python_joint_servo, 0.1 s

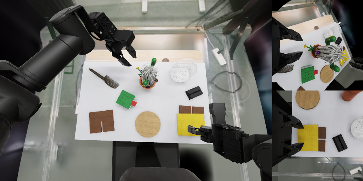R joints 45 -9 -12 -142 -46 89 -30, 86 -250 91, 7 1 -100, 1 -100 -1, 60. L joints -41 33 -55 -76 -13 -2 -77, 420 93 156, -21 -45 -87, -88 47 -4, 46. Camera 152 43 729, 19 4 -98, 3 -100 -3
right.servo_j([0.783, -0.153, -0.202, -2.478, -0.808, 1.558, -0.524])
right.gripper.move(0.060)
left.servo_j([-0.714, 0.574, -0.958, -1.332, -0.235, -0.043, -1.350])
left.gripper.move(0.046)

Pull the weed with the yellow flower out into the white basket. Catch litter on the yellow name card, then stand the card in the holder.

right.servo_j([0.810, -0.157, -0.203, -2.442, -0.850, 1.559, -0.573])
left.servo_j([-0.798, 0.489, -1.014, -1.181, -0.259, -0.158, -1.401])
left.gripper.move(0.045)
